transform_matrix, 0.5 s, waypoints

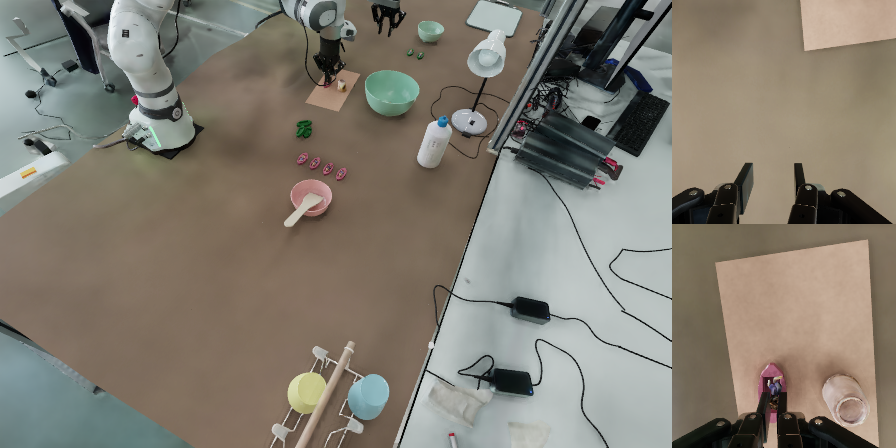R 302 16 31, 0 0 -100, 100 3 0, 11. L 417 281 133, 0 0 -100, -100 -1 0, 37. Camera 861 -1142 883, -21 53 -82, 89 45 6
right matrix: -0.031 0.999 -0.004 0.302 1.000 0.031 0.000 0.016 0.000 -0.004 -1.000 0.031; gripper: 0.011
left matrix: 0.014 -1.000 -0.002 0.417 -1.000 -0.014 0.000 0.281 0.000 0.002 -1.000 0.133; gripper: 0.037

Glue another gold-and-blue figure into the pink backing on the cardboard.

right matrix: -0.039 0.999 -0.002 0.300 0.999 0.039 -0.003 0.012 -0.003 -0.003 -1.000 0.034; gripper: 0.000
left matrix: 0.015 -1.000 -0.003 0.417 -1.000 -0.015 0.001 0.281 -0.001 0.003 -1.000 0.133
